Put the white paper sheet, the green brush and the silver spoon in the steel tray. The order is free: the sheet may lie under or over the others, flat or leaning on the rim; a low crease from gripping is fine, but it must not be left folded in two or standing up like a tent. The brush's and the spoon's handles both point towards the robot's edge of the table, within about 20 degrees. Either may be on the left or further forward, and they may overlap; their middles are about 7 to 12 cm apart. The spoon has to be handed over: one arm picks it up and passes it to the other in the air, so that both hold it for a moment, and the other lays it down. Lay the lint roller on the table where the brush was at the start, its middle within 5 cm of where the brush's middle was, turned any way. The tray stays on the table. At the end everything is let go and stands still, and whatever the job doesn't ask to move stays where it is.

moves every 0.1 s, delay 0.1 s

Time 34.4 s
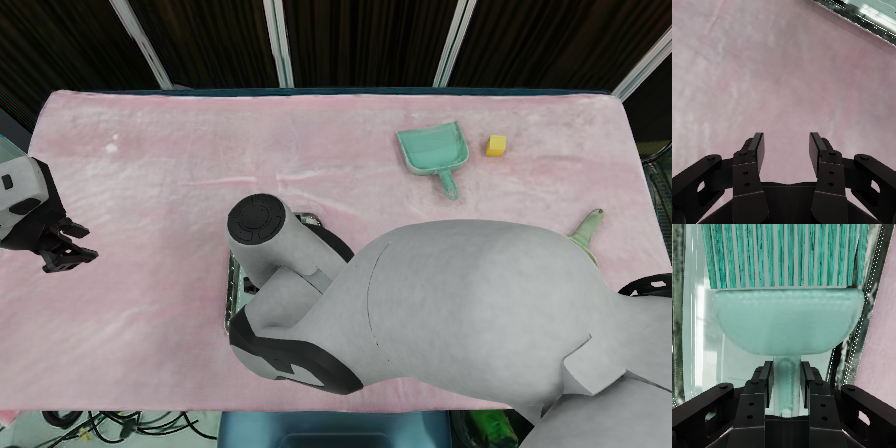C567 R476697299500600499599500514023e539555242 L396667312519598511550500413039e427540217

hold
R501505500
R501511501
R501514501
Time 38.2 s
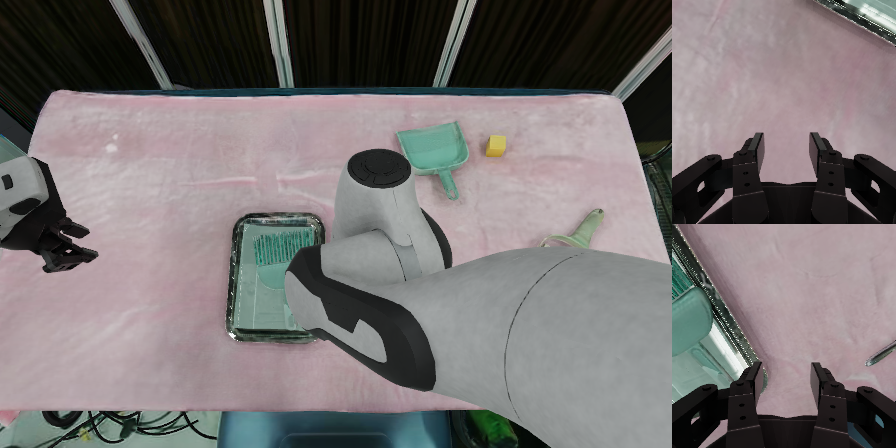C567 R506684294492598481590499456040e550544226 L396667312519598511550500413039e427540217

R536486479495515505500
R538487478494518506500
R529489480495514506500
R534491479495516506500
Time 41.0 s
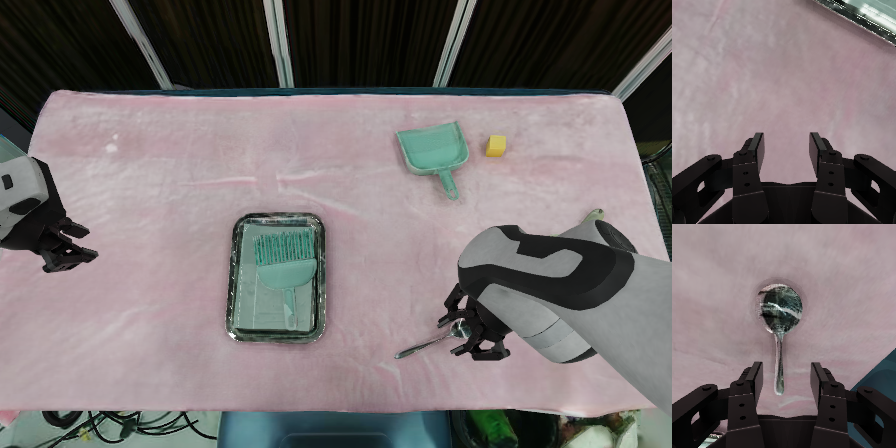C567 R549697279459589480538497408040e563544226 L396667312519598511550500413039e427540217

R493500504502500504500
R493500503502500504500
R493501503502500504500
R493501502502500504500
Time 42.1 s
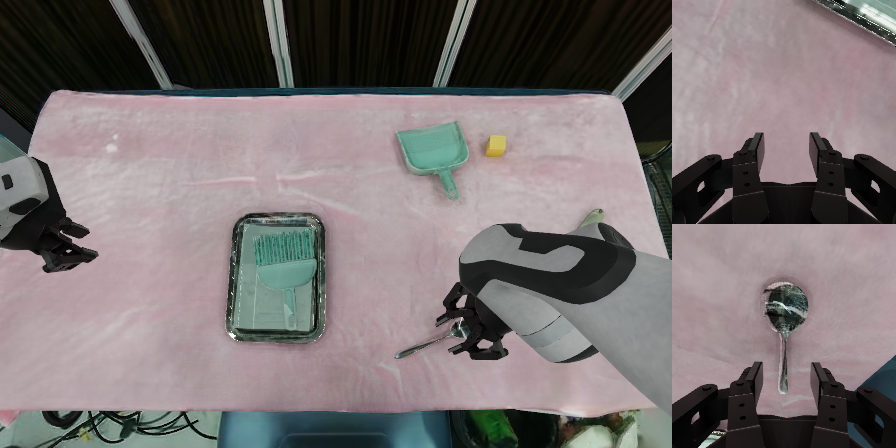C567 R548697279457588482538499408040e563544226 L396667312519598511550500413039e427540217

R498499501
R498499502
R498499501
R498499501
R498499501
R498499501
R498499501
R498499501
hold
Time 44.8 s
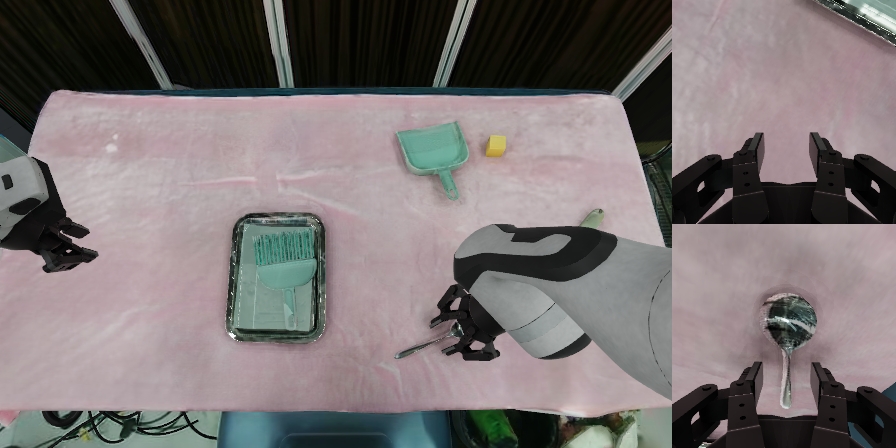C567 R546703279455587481537499407040e564547234 L396667312519598511550500413039e427540217

R502505502501500498493
R502504502501500498493
R502502502501500498494
R503503500
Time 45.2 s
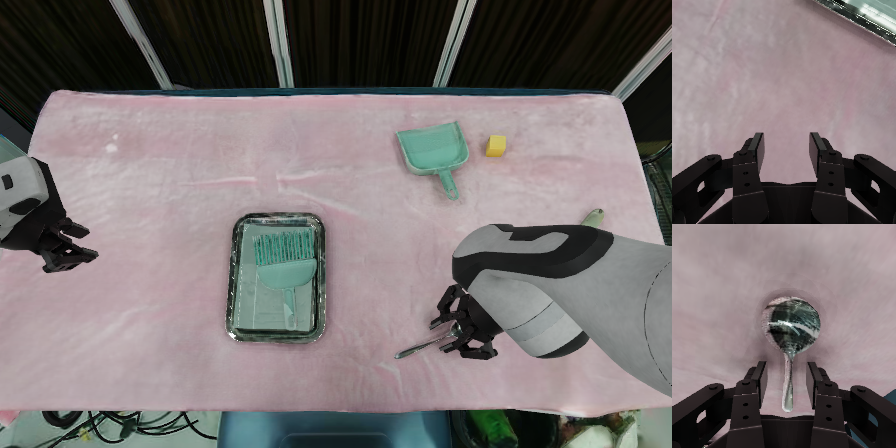C567 R546704280455587482537500407033e564548235 L396667312519598511550500413039e427540217

R503503500
R503503500
R503503500
R503503500
R503503500
R503503500
R503501500501500498494
R503500500501500498494
R503499500501500498488
R502498500501500498493
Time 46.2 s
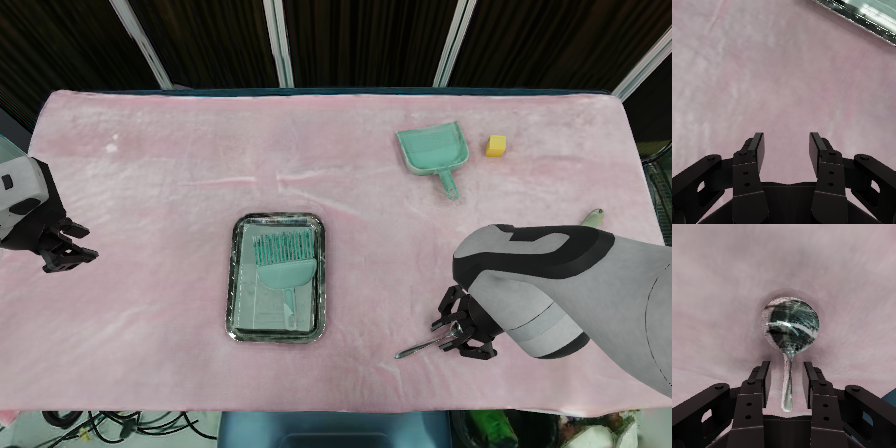C567 R546704280455587482537500407027e564548234 L396667312519598511550500413039e427540217

R502497500501500498486
R501494501501500498492
R501494501501500498481
R500500500500500500487
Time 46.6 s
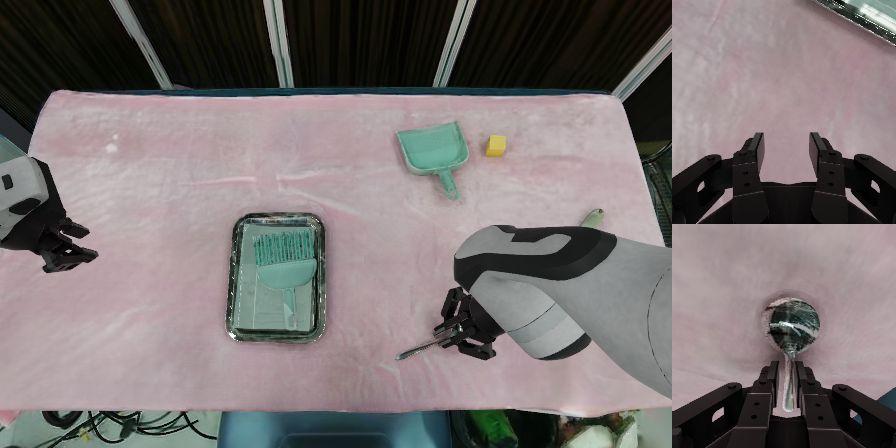C567 R547704280455588482537500407013e565547234 L396667312519598511550500413039e427540217

R500500500500500500487
R500500500500500500487
hold
R500498501 L499500500
R499497502501499498490 L498500500
R499482502
R499467502
R499466502
R492455502
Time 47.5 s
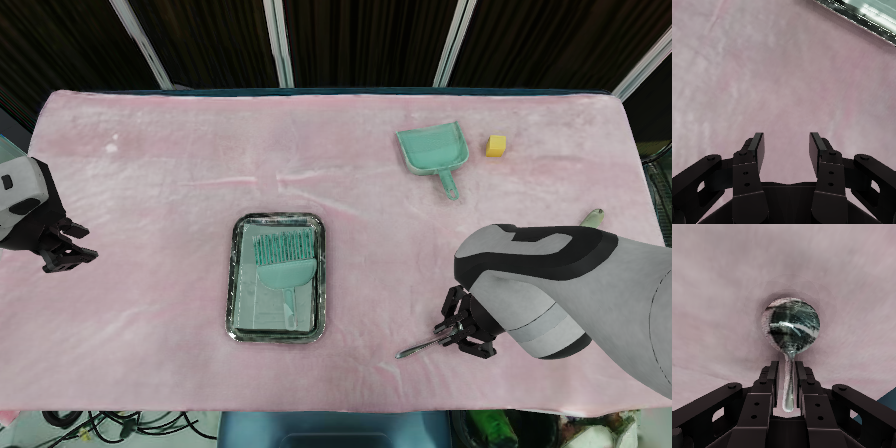C567 R547702281455588483537501407013e564547233 L396667312519598511550500413039e427540217

R484448501
R480447499498498499490
R470455501498497498490
R463466503498496498490
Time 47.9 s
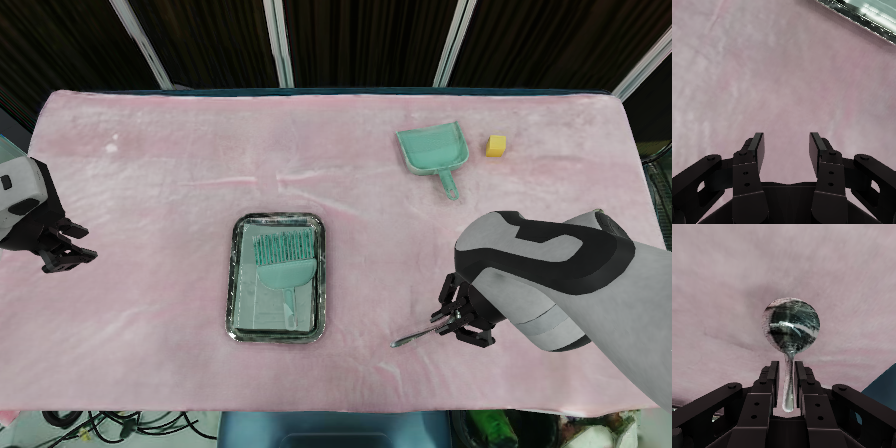C567 R543693284455588484536502407013e562543225 L395667312519598511550500414039e427540217

R460475504498496498490
R457483506498496498490
R456486509497496498490
R456489511498497499490
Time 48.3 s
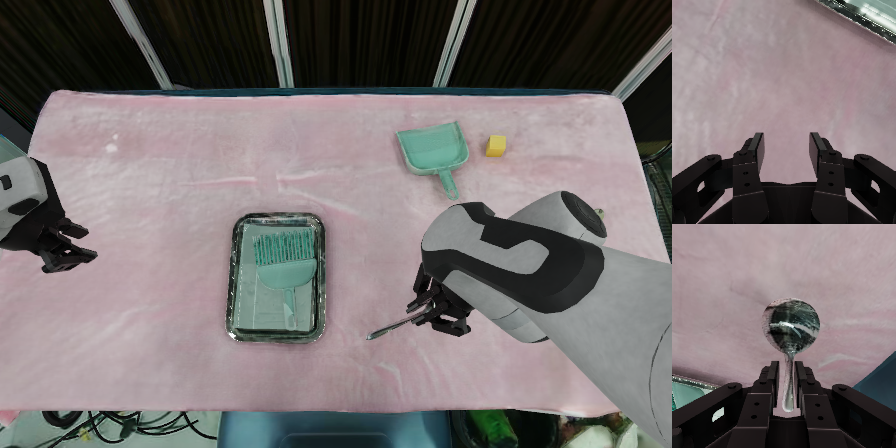C567 R531687287456588483540502408013e558542221 L395667312519598511550500414039e427540217

R455491513498497499490
R455495515497497499490
R456497516497498499490
R455498517498498499490
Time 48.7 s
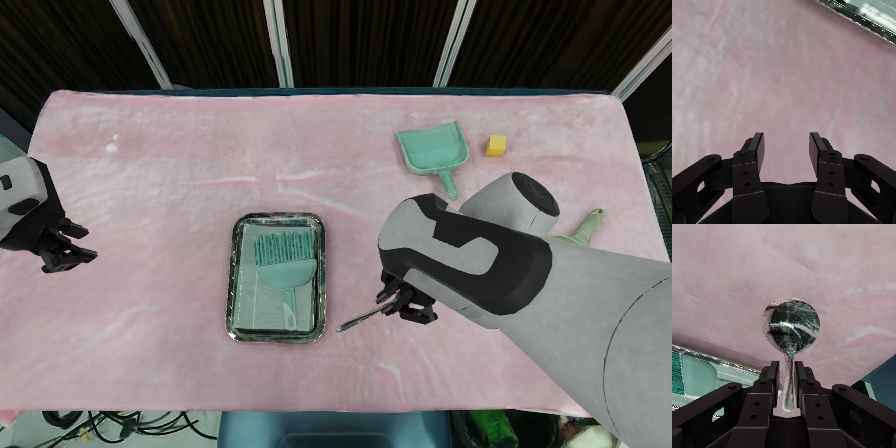C567 R518684291457588481543502410013e555543223 L395667312519598511550500414039e427540217

R455498517498498499490
R456498517498498498490
R456497517498497498490 L511501497
R456497518498497498490 L521502493
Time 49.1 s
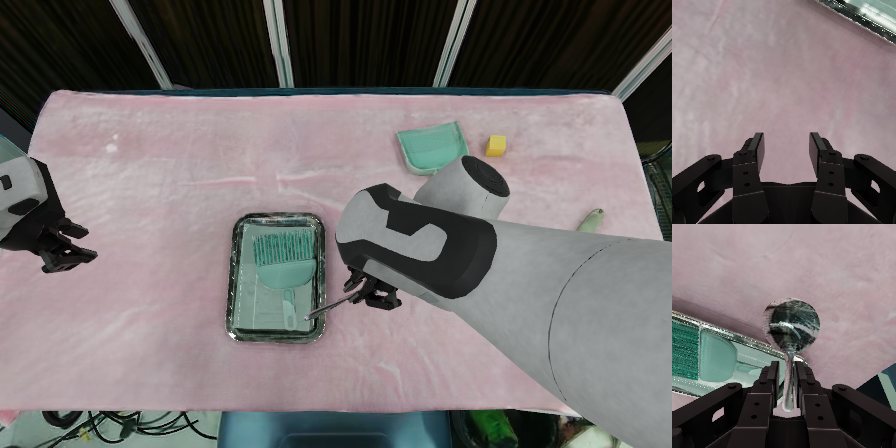C567 R504684296456588480544502410013e553545229 L395667312519598511550500414039e427540217

R458497517498497497490 L530502490
R459497518499497497490 L542502486
R459498518499496497490 L549502484501498500500
R459497518499496497490 L552502482
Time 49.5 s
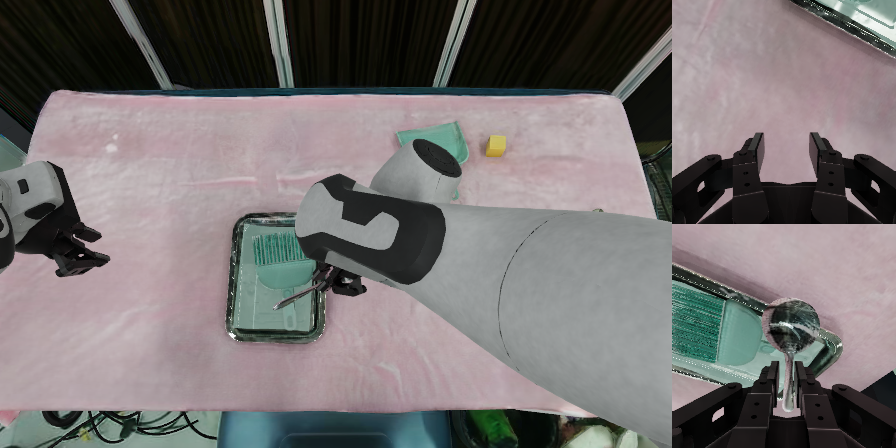C567 R490684301456587479546502411013e550548235 L402668310520598510549499413039e429540215

R458497518499496497490 L553502481501497500500
R458497518499497496490 L552502480501497500500
R458497518499497496490 L551502481502497500500
R459497512499497496490 L551502481502497500500
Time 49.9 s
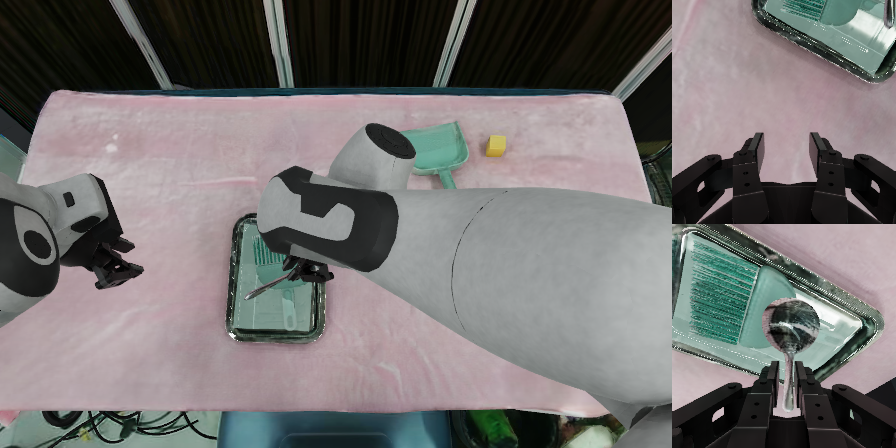C567 R477683306456587478548502413013e547552240 L417669306519598509548499413039e432539209

R461497506499497497490 L551502481502497500500
R464497501499497497490 L550502481501497500500
R468496495499498496490 L550505482501497500500
R472496491500498496490 L548509484502496500500
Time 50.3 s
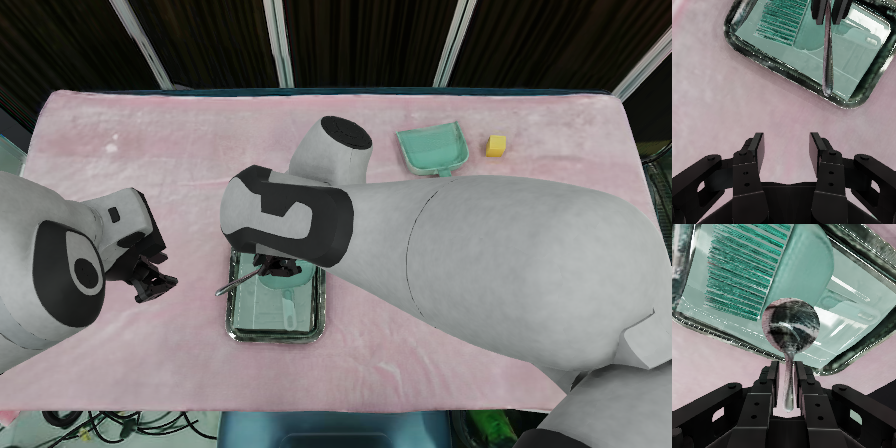C567 R464684307456587476550502413013e542556245 L431670301519598510549499413039e435538203

R478495491500499496490 L542511486502497500500
R488495494501499496490 L531518490501497500500
R496495498501499496490 L520522494
R502495501501499496490 L512524498501497500500
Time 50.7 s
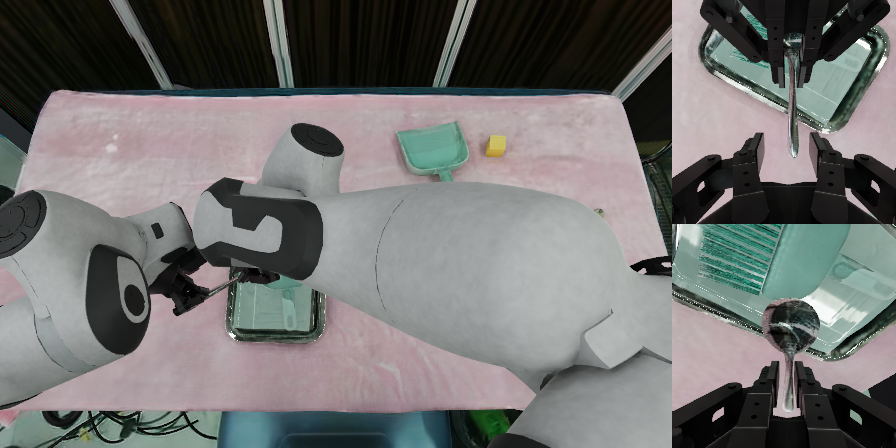C567 R456684304457587476550501414013e540557245 L443672298519598511549500413039e436538201

R504495502500499496490 L508523501
R505495502500499496490 L507524502
R505495502500499496490 L506523503
R505495502500499496490 L506521503
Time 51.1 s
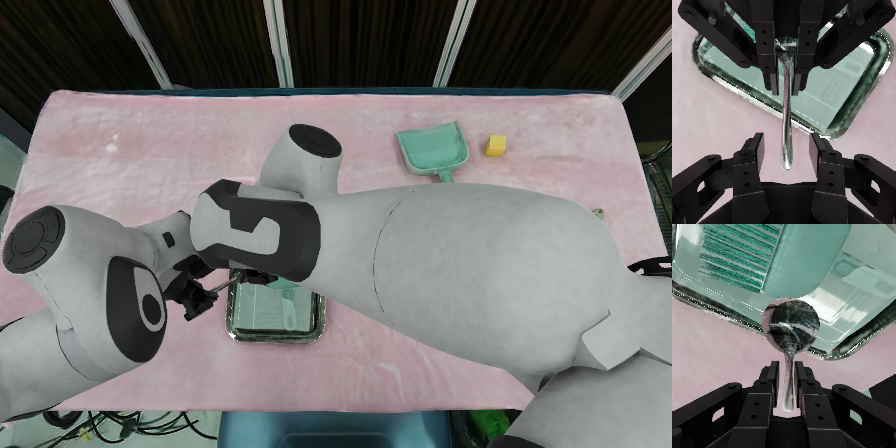C567 R456684304457587476550501414013e540557245 L444677297519597512551501414039e436538205

R505495502500499496490 L505520503
R505495502500499496490 L505518504
R504495501500499497490 L505518504
R503496500 L506517505
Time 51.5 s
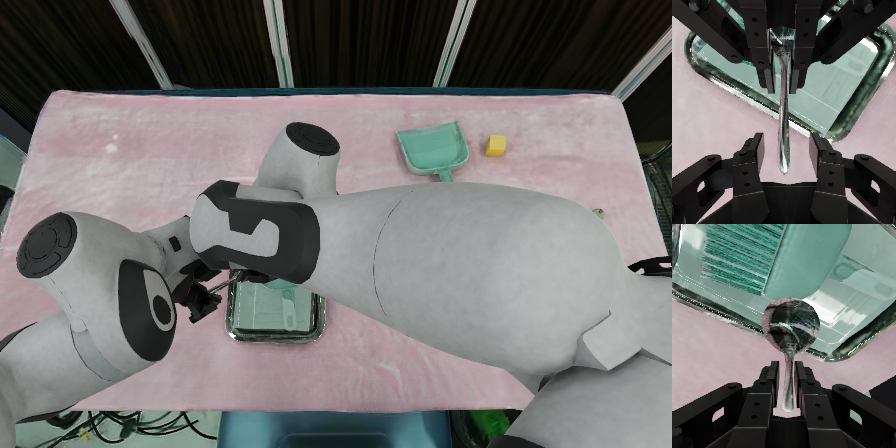C567 R457683305458588476551501414013e540557245 L445680297519597512552501414039e436539209

R503497499 L505515505
R503497498 L505512505
R504498498 L504509506
R504498498 L504507506
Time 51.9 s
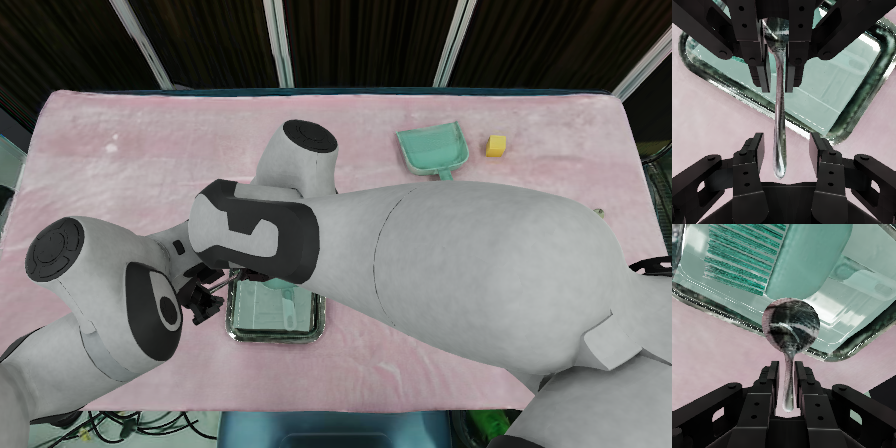C567 R456683305459588476551501414013e540557245 L445682297519598512551500414039e437539211

R504498498 L504507507
R504498498 L504507507
R503498498 L504507506
R503497498 L504507506
R502497499 L504507506
R502497499 L504507506
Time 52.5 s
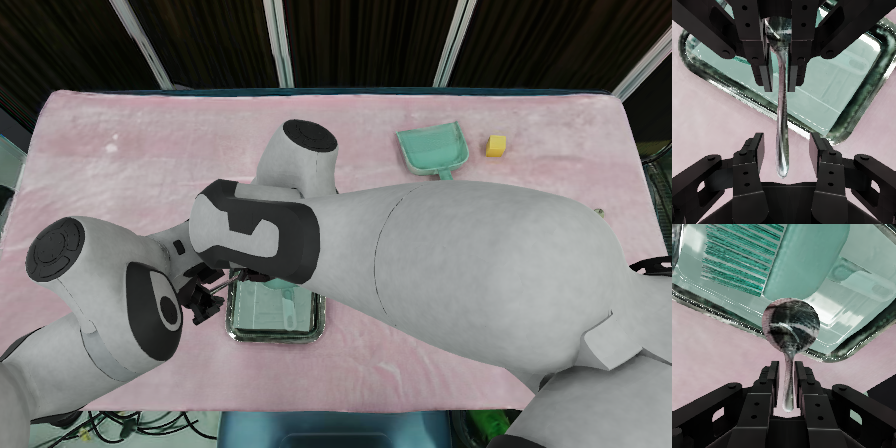C567 R457683305459588476551500414013e540557245 L445682297519598512551501414039e437539211

R502497499 L504507506
R502497499 L504507506
R502497499 L503506504
R502497499 L502504503
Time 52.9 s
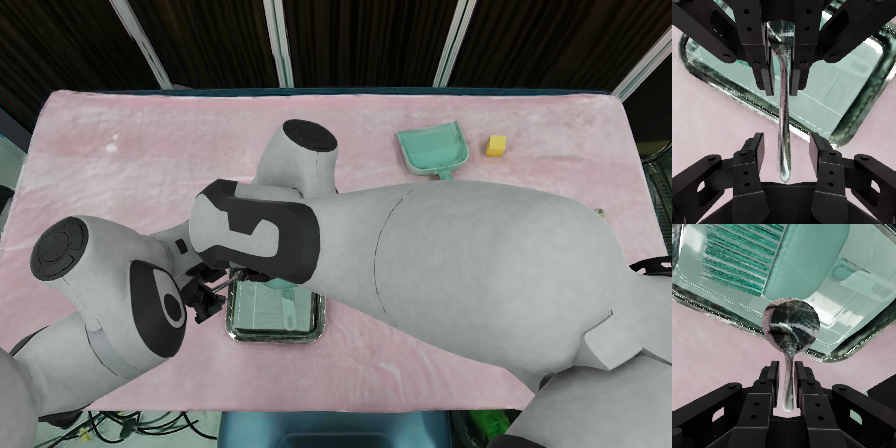C567 R457683305459588476551500414013e540557245 L446683298519597512551501414039e437539213

R502497499 L501501502
R502497499
R501497499
R501497499
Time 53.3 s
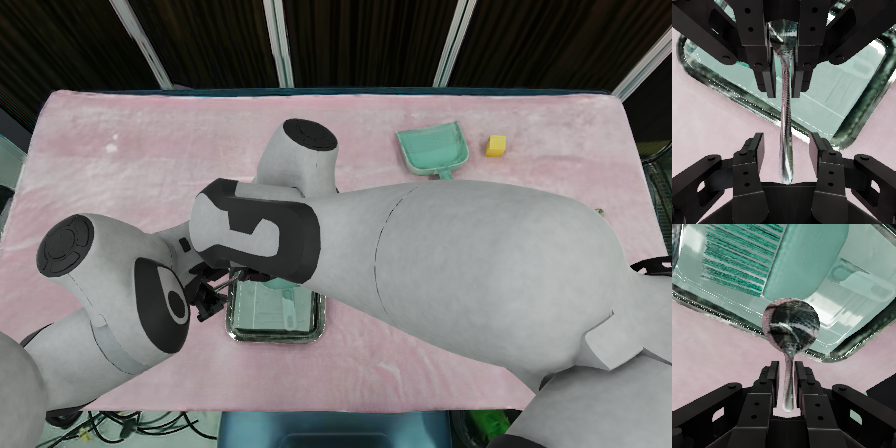C567 R457683305459588476551500414013e540557245 L446684298519598512551500414039e437540215

R501498499
hold
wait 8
L499499500500500500495
L498499500500500500495
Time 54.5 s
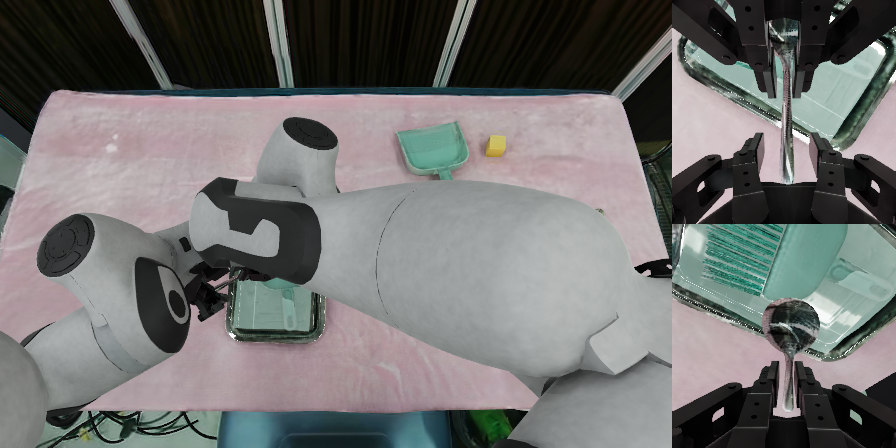C567 R457682305459588476551500414013e540557245 L446684298519597512551500414039e437540215

L498498500500500500486
L497498500500500500491
L497498500500500500485
L497498500500500500493
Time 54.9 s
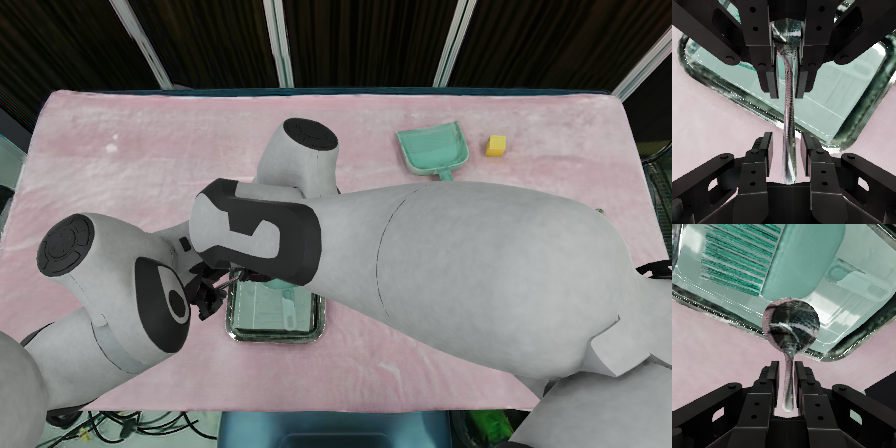C567 R457682305460588476551500414013e540557244 L446684298519597512551500414025e437540215

L497498500500500500488
L497498500500500500494
L497498500500500500495
L497498500
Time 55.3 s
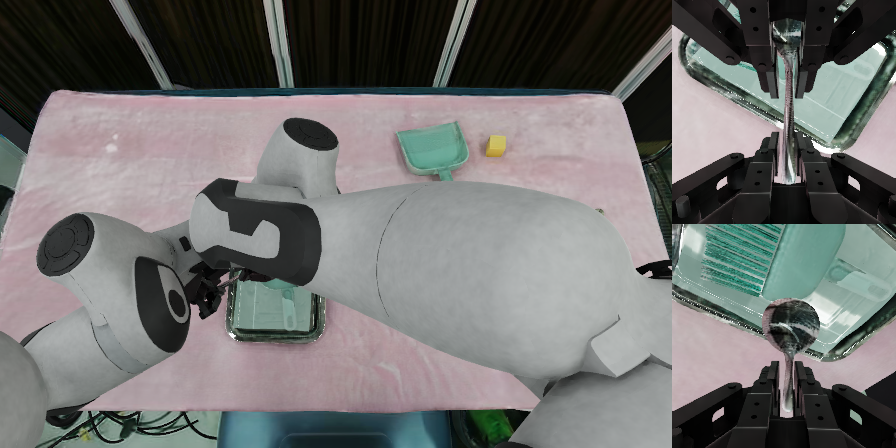C567 R457682305460588476551500414013e540557244 L446684299519597512551500414013e437540215

L497498500
L497499500
L498499500
L498499499
L498499499
L498499499
L498499499499500500487
L498499499499500500487
L498499499500500500487
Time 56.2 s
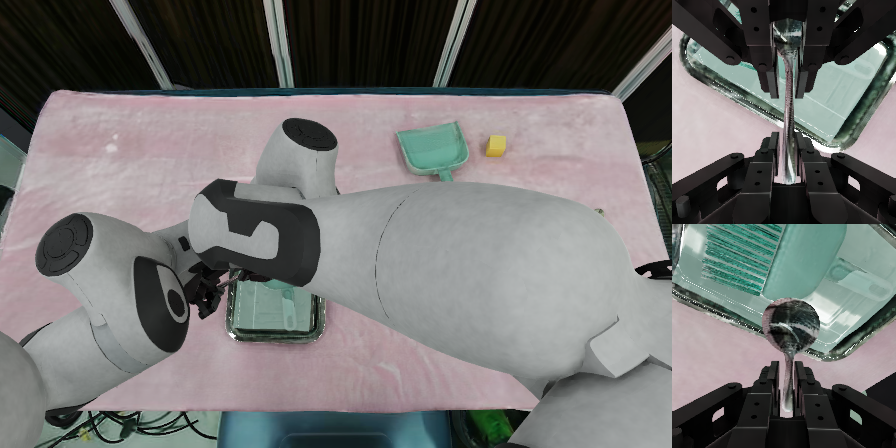C567 R457682305460588476551500414013e540557244 L446684299519597512551500414013e437540215

hold
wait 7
R501501500500500500521
R501501500500500500521
R501501500500500500521
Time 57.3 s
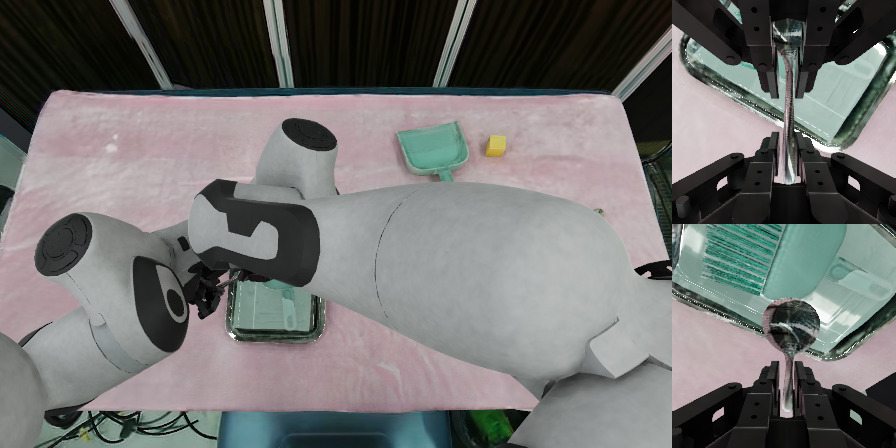C567 R457682305460588476551500414019e540557244 L446684299519597512551500414013e437539215

R499500500500500500510
R497499499 L504502497
R496498499 L506503496
R496498499 L506503496
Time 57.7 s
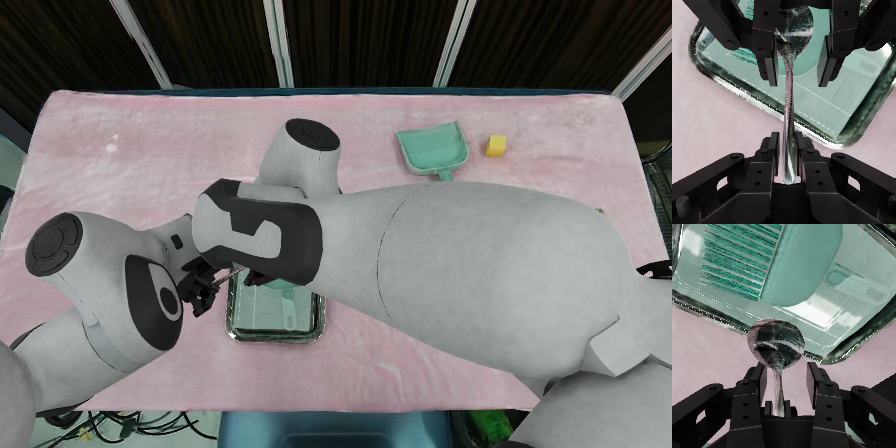C567 R458683305460588476551499414034e540557244 L444683299519597513552501415013e437539214

R496498499 L506503497
R496498499 L505502498
R496498499 L504502499
R496498499 L503501500
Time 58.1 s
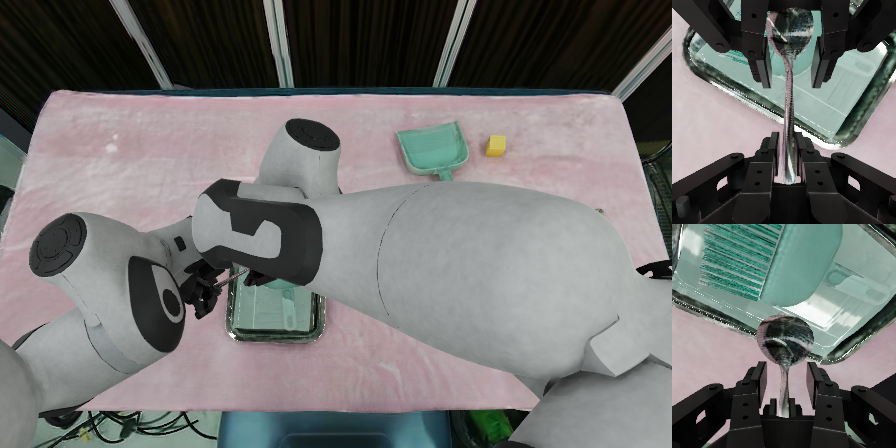C567 R458683305460588476551499414034e540557244 L445683299519597512551501414013e437539214

R506489505500499500505 L502501500
R517479512500499500505 L502501500
R520478513 L502501500
R532480516501499500500 L502501500
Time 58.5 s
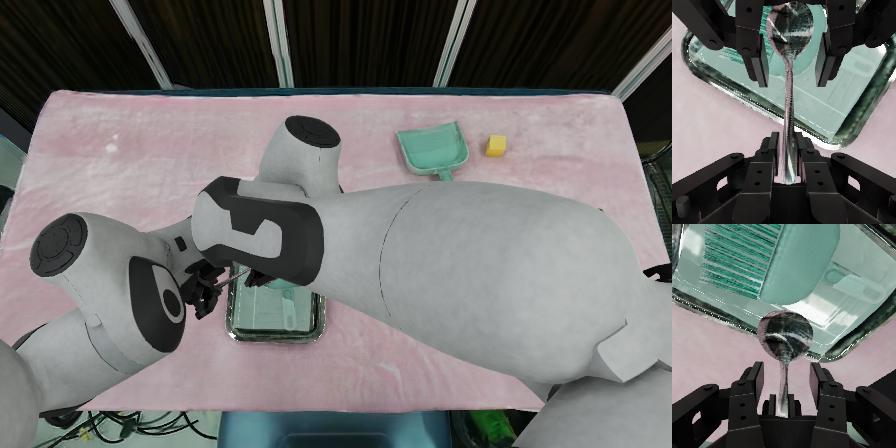C567 R459681305460588475551499414039e540556243 L445683298519597512551501414013e437539214

R540485515502499499500 L502501500
R547491514502498498500 L502501500
R552496510502497497500 L502501499499495500490
R553499507502497496500 L503502499499491500490
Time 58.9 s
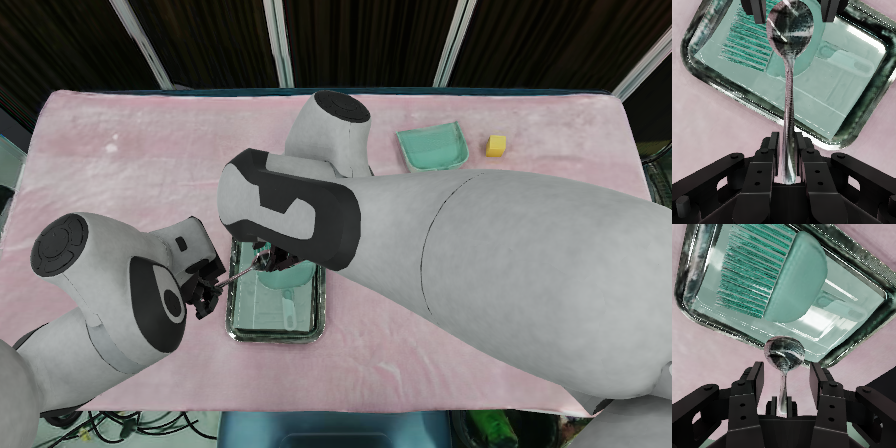C567 R470676310461589476552500414039e544553241 L446683298519597512551501414013e437539214

R553501506503496496500 L504502498499489500490
R538501502502497497500 L503501499500492500490
R538500502502497498500 L503501499501490500490
R540500502502497497500 L502501500502487501490
